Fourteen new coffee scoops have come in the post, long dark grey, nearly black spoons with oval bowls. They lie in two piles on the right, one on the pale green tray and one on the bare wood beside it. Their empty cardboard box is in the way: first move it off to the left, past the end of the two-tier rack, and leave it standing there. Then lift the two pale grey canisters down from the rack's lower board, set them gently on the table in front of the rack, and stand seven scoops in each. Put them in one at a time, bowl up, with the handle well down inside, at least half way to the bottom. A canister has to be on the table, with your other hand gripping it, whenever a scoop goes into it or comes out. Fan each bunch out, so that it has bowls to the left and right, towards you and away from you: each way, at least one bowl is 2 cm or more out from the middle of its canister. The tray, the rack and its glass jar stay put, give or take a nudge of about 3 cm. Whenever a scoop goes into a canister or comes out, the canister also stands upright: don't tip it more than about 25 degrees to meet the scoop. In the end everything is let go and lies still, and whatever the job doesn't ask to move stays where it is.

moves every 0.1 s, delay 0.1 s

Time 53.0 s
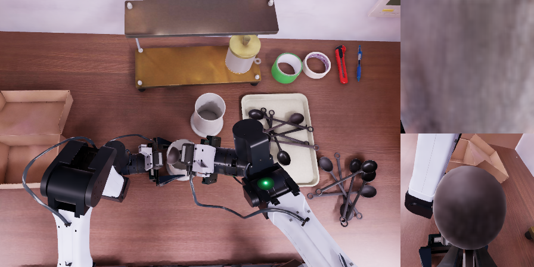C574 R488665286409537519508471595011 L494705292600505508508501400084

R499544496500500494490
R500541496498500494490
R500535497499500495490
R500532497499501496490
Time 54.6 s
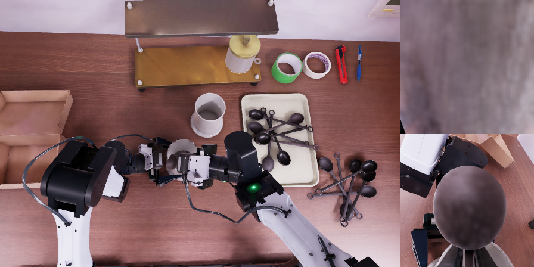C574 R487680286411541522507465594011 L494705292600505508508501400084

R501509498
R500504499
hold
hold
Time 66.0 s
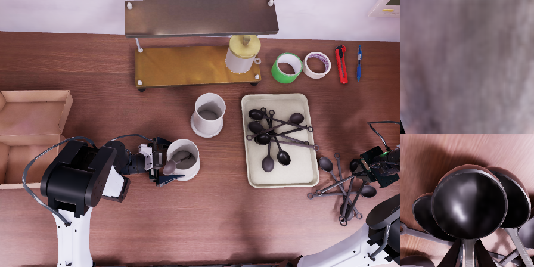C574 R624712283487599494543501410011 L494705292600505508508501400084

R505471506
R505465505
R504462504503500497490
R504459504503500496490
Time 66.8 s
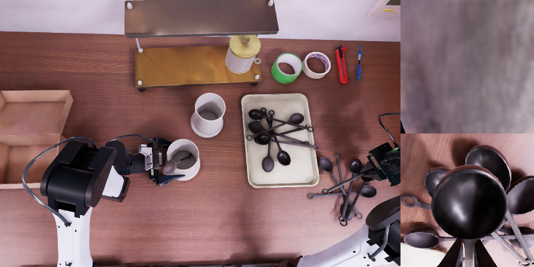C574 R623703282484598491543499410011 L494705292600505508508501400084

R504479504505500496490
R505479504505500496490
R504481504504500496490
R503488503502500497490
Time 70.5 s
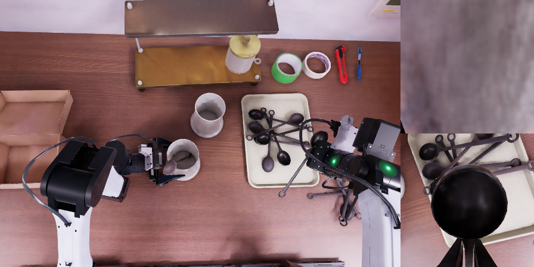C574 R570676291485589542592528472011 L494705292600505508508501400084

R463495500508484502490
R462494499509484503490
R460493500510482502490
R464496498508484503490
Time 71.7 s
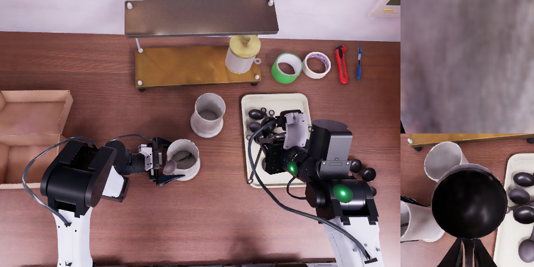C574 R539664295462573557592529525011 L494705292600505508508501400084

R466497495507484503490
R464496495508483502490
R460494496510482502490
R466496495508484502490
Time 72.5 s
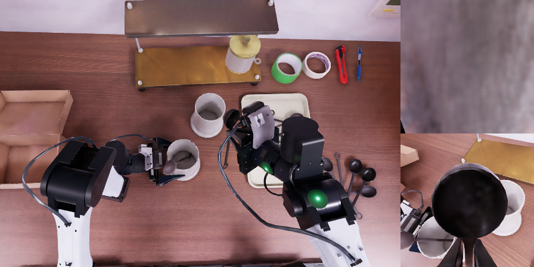C574 R517655297442557558579522557011 L494705292600505508508501400084

R461499497508482502490
R466499497507484502490
R464497496508483502490
R461491498511481503490
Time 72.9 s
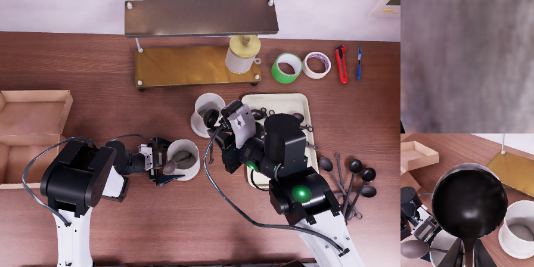C574 R506653298432550553568517571011 L494705292600505508508501400084

R466491498509483503490
R464489498510483503490
R460486498512481504490
R465488497510483503490
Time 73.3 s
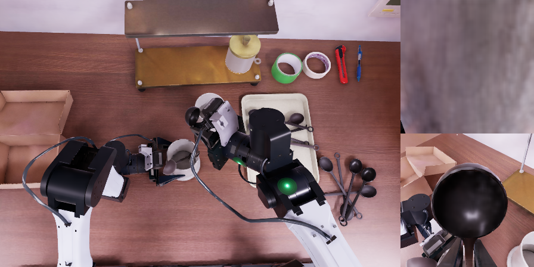C574 R497651299424544548557511581011 L494705292600505508508501400084

R475509497504487501490
R482525497501490499490
R486540497497492497490
R491552495493494495490
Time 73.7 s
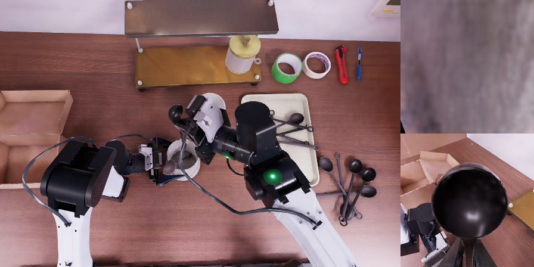C574 R489651300419540542549507587011 L494705292600505508508501400084

R494558494492495495490
R495556494492495495490
R496541493494495496490
R496537493494495497490
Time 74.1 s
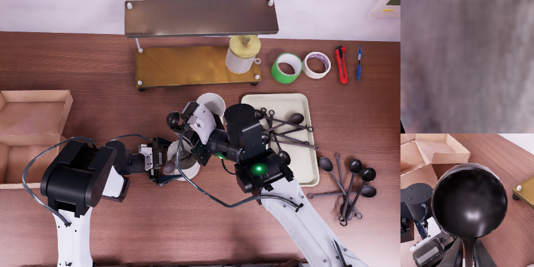C574 R488665301420547538547511587011 L494705292600505508508501400084

R495533493496496498490
R496536492495496498490
R497534491494496497490
R497529491495496498490
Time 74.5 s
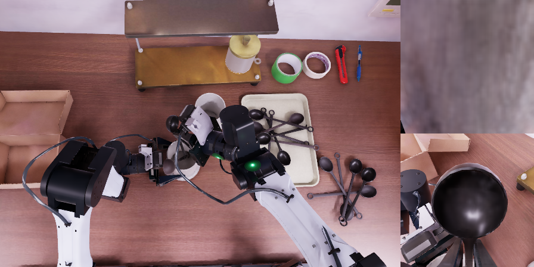C574 R488674301421550535547513587011 L494705292600505508508501400084

R497525492496496498490
R497524491496496498490
R497524491496496499490
R497523491497496499490
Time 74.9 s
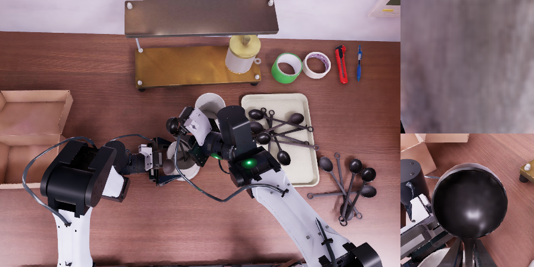C574 R488677301422552534547514587011 L494705292600505508508501400084

R497523491496496499490
R497523491496497498490
R498520492497497498490
R499518493498498498490
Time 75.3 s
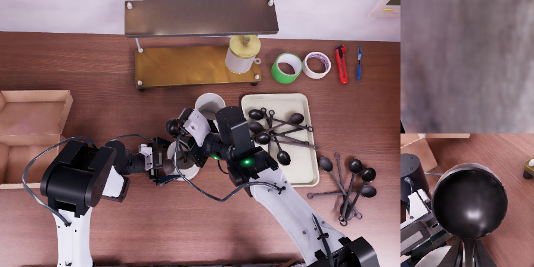C574 R488679301421553532546515588011 L494705292600505508508501400084

R499517493498498498490
R499517493498498498490
R499517493498498498490
R499517493498498498490
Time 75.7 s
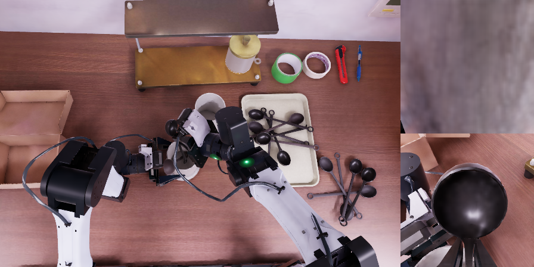C574 R487680300421553531545515588011 L494705292600505508508501400084

R500514495
R500507497
hold
hold
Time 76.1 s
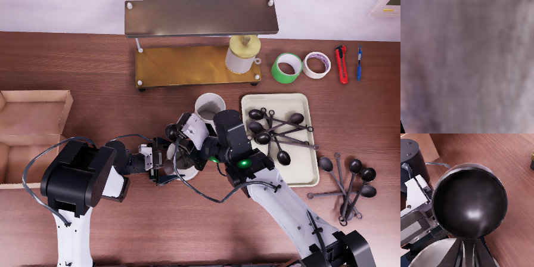C574 R487684299422555529544516588011 L494705292600505508508501400084

hold
R500500500500500501531
R500500500500500501531
R500500500499500500521
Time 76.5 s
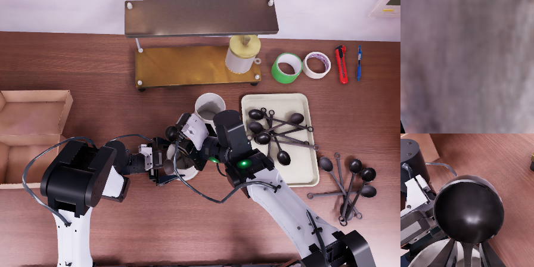C574 R487684299421554530544516588030 L494705292600505508508501400084

hold
hold
hold
R508492497
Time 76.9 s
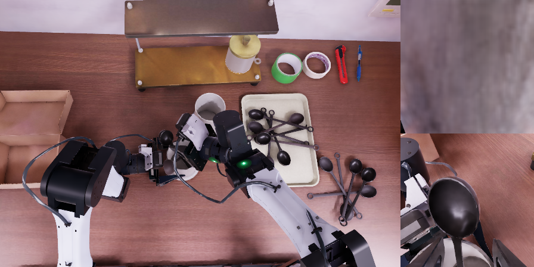C574 R487684299422555529544516588041 L494705292600505508508501400084

R517486494
R524478492
R529473491502499502500
R533471491503500502500
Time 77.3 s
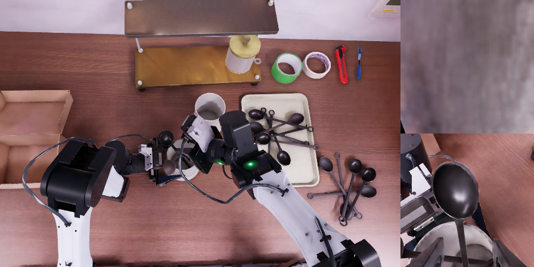C574 R492683297423557528545519587041 L494705291600505508508501400084

R536471489503501502500
R539481491500506499500
R541490493498510496500
R531496496498508496500
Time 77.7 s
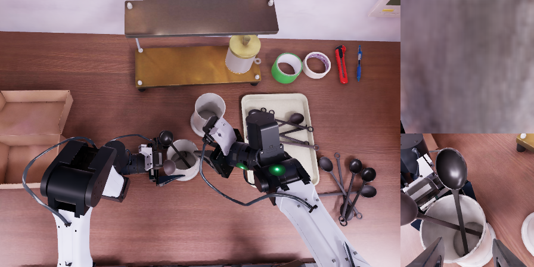C574 R504677293425560530550521584041 L494705291600505508508501400084

R533501499497511495500
R538503499495513493500
R533501500497512494500
R535500501497513493500
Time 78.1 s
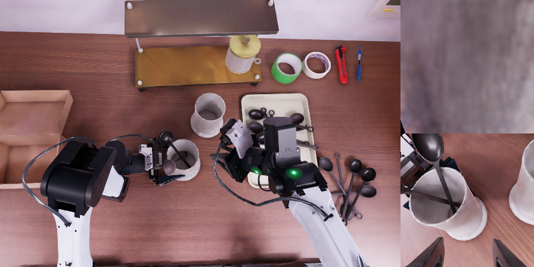C574 R516679292434567533562524575041 L494705291600505508508501400084

R540503499495515493500
R535501501496513494500
R536500501496513494495
R539502499494514493495
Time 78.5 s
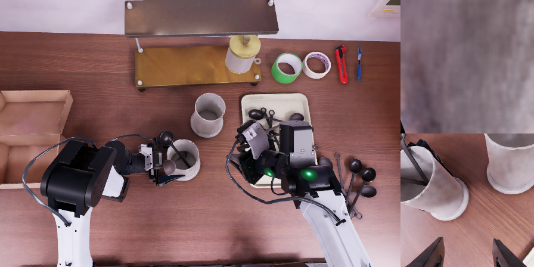C574 R526682290442574535572526565040 L494705291600505508508501400084

R534498502497513494500
R535495505497513493491
R539495504496514493491
R535494506498512493500
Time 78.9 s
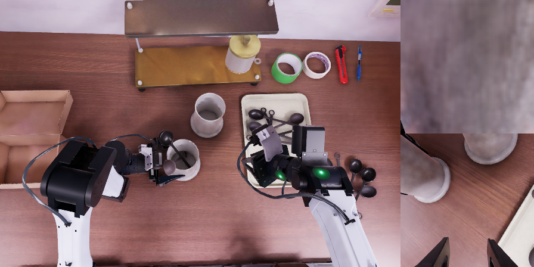C574 R538685287453582532582528550029 L494705291600505508508501400084

R537496506496513493495
R541499504494514493495
R537499506495512493500
R539500505494512493500
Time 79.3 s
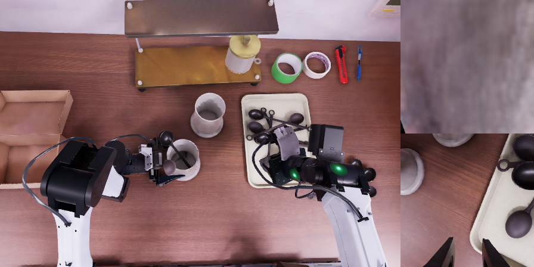C574 R548687287461587531589526538024 L494705291600505508508501400084

R542500504493513493500
R538500504495511493500
R539500503494511493500
R542501502492512492500
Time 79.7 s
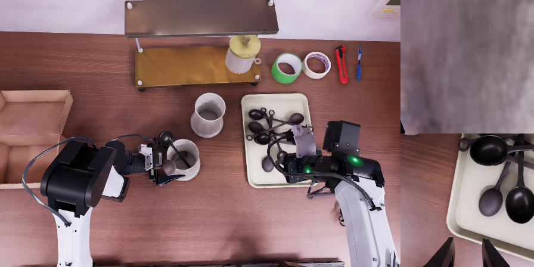C574 R560689285470592524594525522024 L494705291600505508508501400084

R539500503494511493500
R541501502493511493500
R544501501491512493500
R541501502492511493500
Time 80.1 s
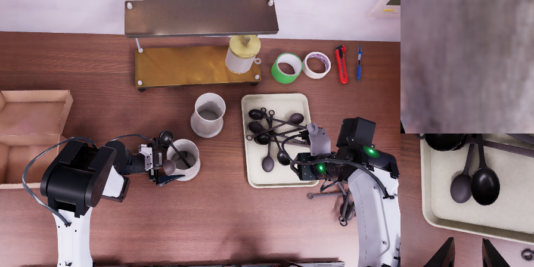C574 R572691285477596517597522507024 L494705291600505508508501400084

R542502501492511493500
R545502499490512493500
R542501500491511494500
R544503499490511493500
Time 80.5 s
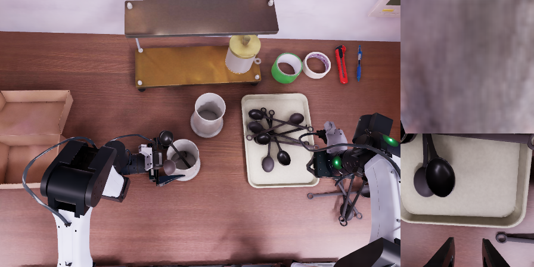C574 R582693284482598508598519496024 L494705291600505508508501400084

R545502498490512493500
R544502499491512494500
R545503498489512494500
R547503497488512494500
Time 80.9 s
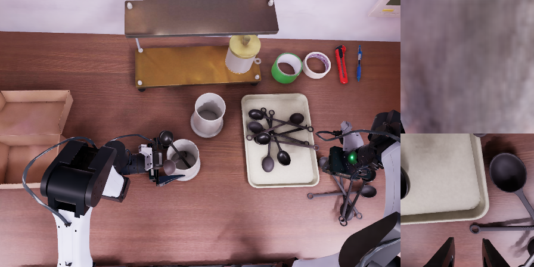C574 R595696282485599495597514482024 L494705291600505508508501400084

R544503498489511494500
R543503496490510494500
R540502497491509495500
R537502497492509495500
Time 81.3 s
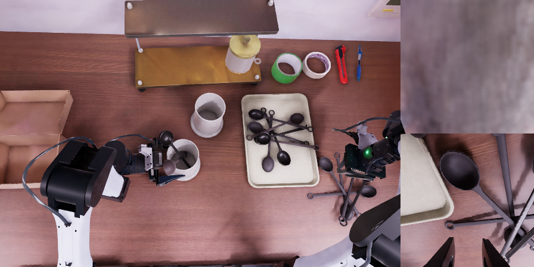C574 R606698282485598485595510472024 L494705291600505508508501400084

R532502497493508496500
R525500497494506496500
R522499497495505496500
R520499497496505496500
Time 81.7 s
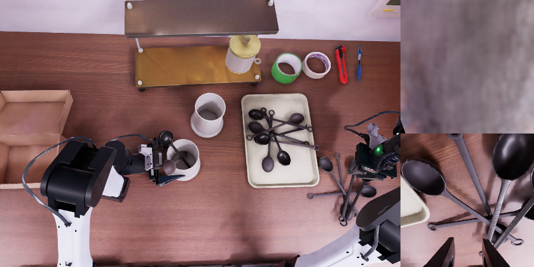C574 R614699281485596478594506465024 L494705291600505508508501400084

R519499498497505497500
R518500497497505497500
R517500497497504497500
R516499497496504497500
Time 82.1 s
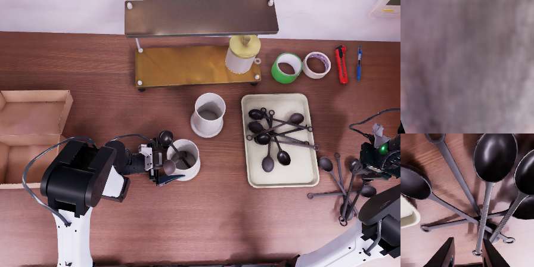C574 R617700281485596476593505462024 L494705291600505508508501400084

R515499497497504497500
R513499498498503497500
R510498497499503498500
R508498498499502498500
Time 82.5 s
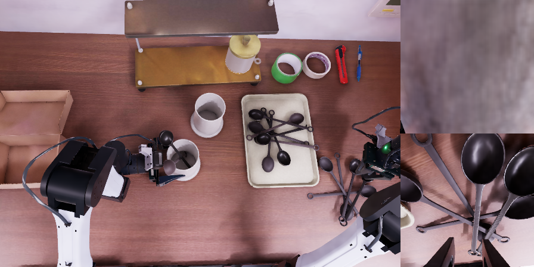C574 R619700280485595473592503461024 L494705291600505508508501400084

R507498498499502498500
R507498498499502498500
R507498498499502498500
R506499498
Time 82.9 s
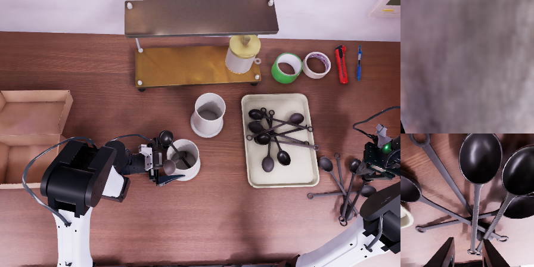C574 R620700280486595473592503460024 L494705291600505508508501400084

R504499498
R502500499
hold
hold
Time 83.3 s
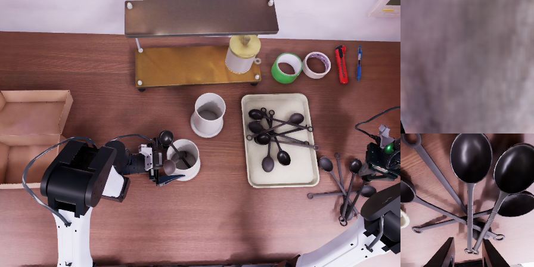C574 R621700280486595473591501459024 L494705291600505508508501400084

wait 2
R499513500
R499524499
R497531497498500501500
R494529494496500503500
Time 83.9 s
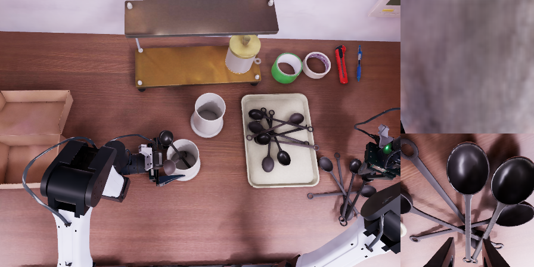C574 R622705281488596474591501459024 L494705291600505508508501400084

R495525494497500502500
R496521496
R496517496
R496516496
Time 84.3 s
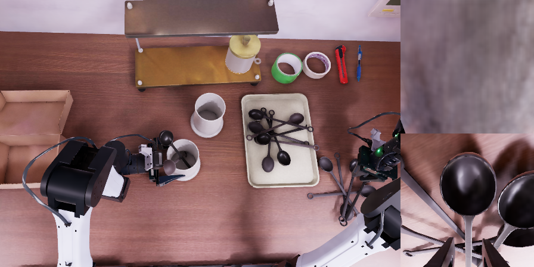C574 R622711280487595473591501459024 L494705291600505508508501400084

R496515496
R495514496
R495513496
R496512495
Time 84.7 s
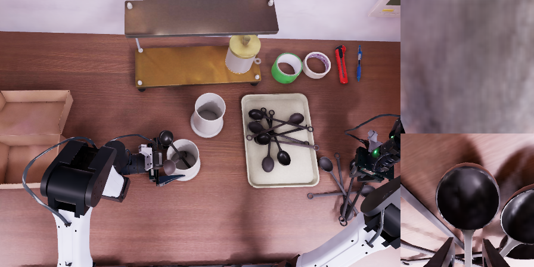C574 R622714280487595473591501459024 L494705291600505508508501400084

R497511495
R497509495
R497507495
R497506496
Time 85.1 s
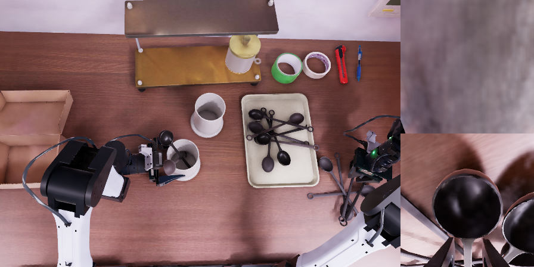C574 R622715280487595473591501459024 L494705291600505508508501400084

R496506496
R497505497
R498503498
hold
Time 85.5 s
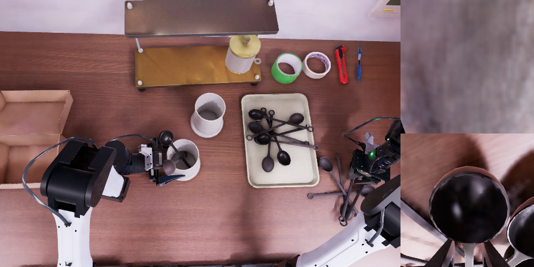C574 R621716279486595472591501459024 L494705291600505508508501400084

hold
hold
hold
R500500500500500500476
R500500500500500500476
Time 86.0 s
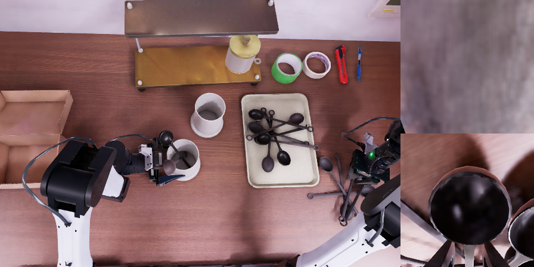C574 R621717279486595472591501459018 L494705291600505508508501400084

R500499500500500500489
R500499500500500500489
R500500500500500500489
R501496501
R502493502
R503486503
R504480505
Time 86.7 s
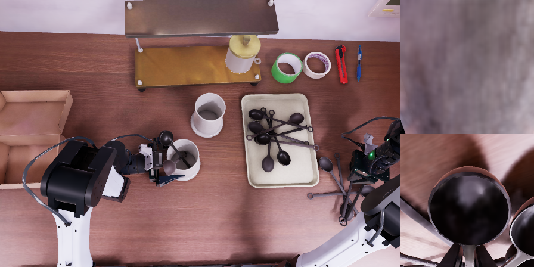C574 R620716278485594470591502459012 L494705291600505508508501400084

R505473506
R505467505
R504463505503500498490
R503460504504500497490
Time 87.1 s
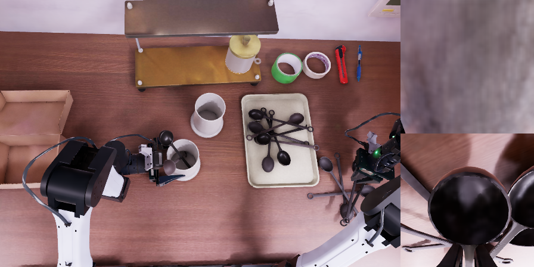C574 R620709278483593468591503459012 L494705291600505508508501400084

R504467505505500496490
R505473506506500496490
R506477507506500496490
R505479506505500496490
